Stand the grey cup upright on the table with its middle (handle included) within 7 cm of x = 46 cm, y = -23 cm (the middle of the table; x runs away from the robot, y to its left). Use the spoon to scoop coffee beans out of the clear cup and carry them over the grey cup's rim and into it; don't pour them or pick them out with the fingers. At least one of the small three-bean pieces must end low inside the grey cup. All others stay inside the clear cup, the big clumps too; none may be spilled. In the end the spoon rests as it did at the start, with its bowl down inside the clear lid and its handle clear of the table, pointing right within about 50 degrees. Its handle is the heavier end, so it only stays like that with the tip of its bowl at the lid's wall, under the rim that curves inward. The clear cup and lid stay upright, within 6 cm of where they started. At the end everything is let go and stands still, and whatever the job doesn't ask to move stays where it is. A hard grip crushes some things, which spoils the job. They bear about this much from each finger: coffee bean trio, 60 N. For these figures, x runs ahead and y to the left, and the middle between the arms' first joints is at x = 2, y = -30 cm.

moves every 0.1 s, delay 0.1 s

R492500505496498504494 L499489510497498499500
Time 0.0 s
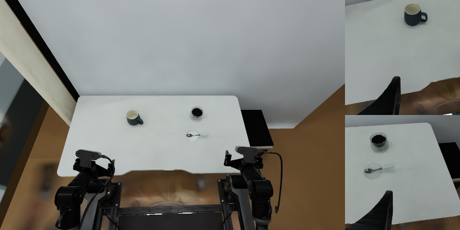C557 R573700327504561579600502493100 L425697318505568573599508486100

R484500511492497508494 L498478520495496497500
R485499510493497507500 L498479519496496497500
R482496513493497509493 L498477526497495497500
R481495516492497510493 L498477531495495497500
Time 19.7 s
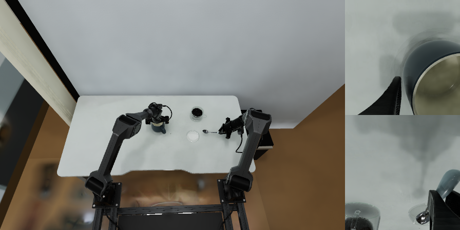C557 R577776392459591505486499401012 L476777410501597524600499503098

R475492499499498492490 L498501497
R471492500499497491490 L498489495
R469491500500497490490 L498477493
R475492500500498492490 L499475493
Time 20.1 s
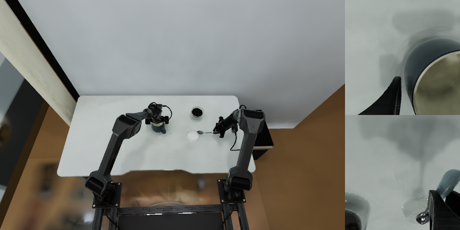C557 R567774391468595501491498400012 L475775409500597523600499503098

R474496500500498493490 L500468492
R474501500500498493490 L501464489
R481509501501500494490 L496460485
R488515502501500496490 L492458485
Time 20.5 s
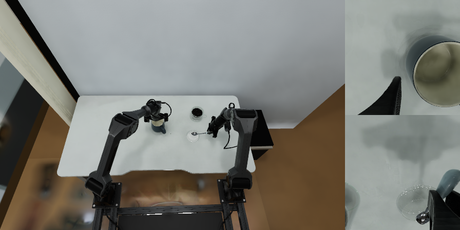C557 R557774390475597499495498400012 L474763408500597523600499504098

R496514502 L492470488
R498513502 L485475489500502501500
R496510504 L475477488
R496507505 L473479489
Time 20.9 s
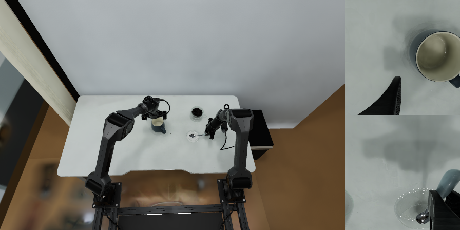C557 R556779389477597498495497400012 L471753404500597523600500502098

R494505506 L470477490500502500500
R493505507503502500490 L468476491
R494505507 L471478491500503500500
R494504506 L471478491500503500500
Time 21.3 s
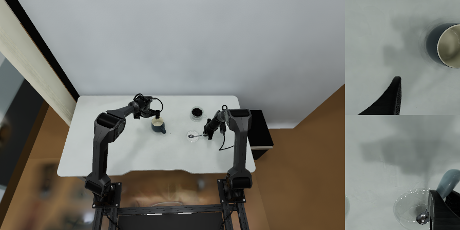C557 R554780390477597498495497400012 L461747402500597523600500501098

R494503505 L469477490500503500500
R494503505 L470479489
R496502505 L470480489500503501500
R498501505 L472481489
